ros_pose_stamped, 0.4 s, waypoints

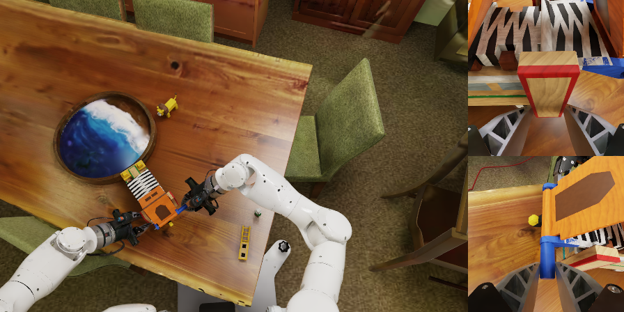R 378 132 134, -16 67 -72, 75 56 35, 15. L 344 283 87, 41 -58 -70, -81 -58 0, 31. Camera 55 -39 1285, 41 -1 -91, -4 -100 -1
right_pose: {position: {x: 0.3780, y: 0.1323, z: 0.1340}, orientation: {x: -0.361, y: -0.855, z: -0.299, w: 0.222}}
right_gripper: {position: 0.0147}
left_pose: {position: {x: 0.3436, y: 0.2827, z: 0.0874}, orientation: {x: 0.821, y: -0.421, z: 0.342, w: 0.177}}
left_gripper: {position: 0.0308}

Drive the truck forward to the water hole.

right_pose: {position: {x: 0.3782, y: 0.1328, z: 0.1303}, orientation: {x: -0.360, y: -0.854, z: -0.302, w: 0.222}}
right_gripper: {position: 0.0000}
left_pose: {position: {x: 0.3437, y: 0.2830, z: 0.0873}, orientation: {x: 0.821, y: -0.421, z: 0.342, w: 0.177}}
left_gripper: {position: 0.0187}
